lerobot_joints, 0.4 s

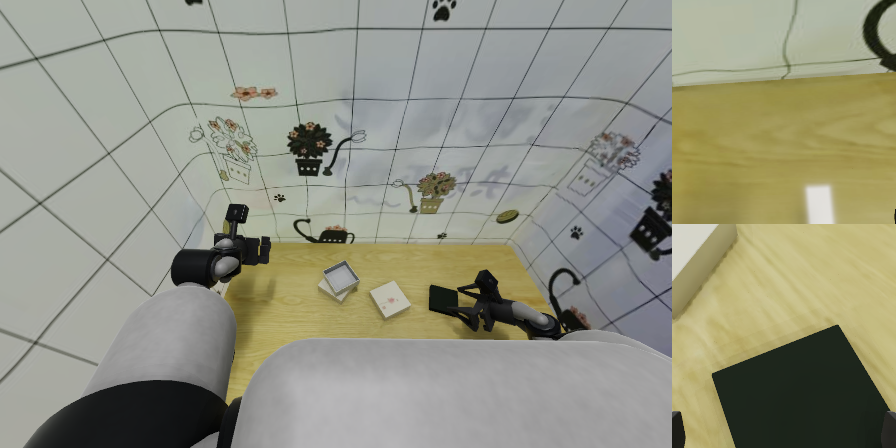R joints 46 59 24 -118 24 0 -46, 370 -276 64, 52 64 -57, 77 -64 -1, 75. L joints 28 27 23 -145 24 65 -10, 467 289 179, 74 -8 -67, -9 -100 1, 89. Torso joints 686. Base. Camera 63 58 686, 69 1 -72, 1 -100 0
{"right_j1.pos": 45.8, "right_j2.pos": 59.0, "right_j3.pos": 23.7, "right_j4.pos": -118.2, "right_j5.pos": 23.9, "right_j6.pos": 0.2, "right_j7.pos": -46.2, "right_grip.pos": 83, "left_j1.pos": 28.2, "left_j2.pos": 27.4, "left_j3.pos": 22.7, "left_j4.pos": -144.7, "left_j5.pos": 23.8, "left_j6.pos": 64.6, "left_j7.pos": -10.0, "left_grip.pos": 99, "t1.pos": 686.3, "forward.pos": 0.0, "left.pos": 0.0, "turn_left.pos": 0.0}

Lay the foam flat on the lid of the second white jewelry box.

{"right_j1.pos": 42.8, "right_j2.pos": 67.1, "right_j3.pos": 22.0, "right_j4.pos": -128.1, "right_j5.pos": 17.7, "right_j6.pos": 19.1, "right_j7.pos": -42.8, "right_grip.pos": 100, "left_j1.pos": 28.2, "left_j2.pos": 27.4, "left_j3.pos": 22.7, "left_j4.pos": -144.7, "left_j5.pos": 23.8, "left_j6.pos": 64.6, "left_j7.pos": -10.0, "left_grip.pos": 99, "t1.pos": 686.3, "forward.pos": 0.0, "left.pos": 0.0, "turn_left.pos": 0.0}
